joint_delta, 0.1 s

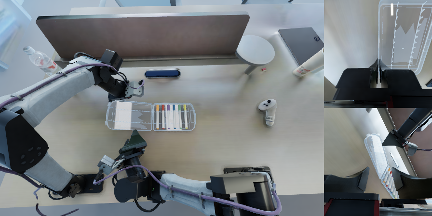R joints 89 129 74 37 61 -34, 170 135 81, 89 44 -15, 39 -53 76, 74. L joints -23 115 90 -58 17 67, 355 187 57, -1 -31 -95, -100 3 0, 2. Camera 89 11 625, 36 -2 -93, -4 -100 0

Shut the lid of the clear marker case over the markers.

R500500500500500500499 L473519577382407459498
